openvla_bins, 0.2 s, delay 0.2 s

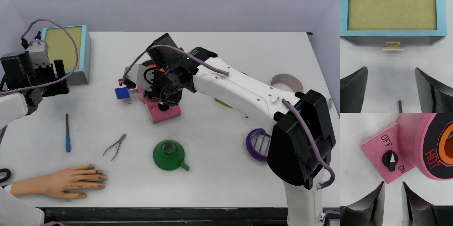R -13 -48 739, -39 18 90, 12 -96 24, 21. L -371 -96 791, -10 -41 90, 99 -10 7, 67. Camera 727, 1 -51 -86

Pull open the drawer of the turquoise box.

128 128 128 128 128 128 60 127 127 141 128 128 128 180
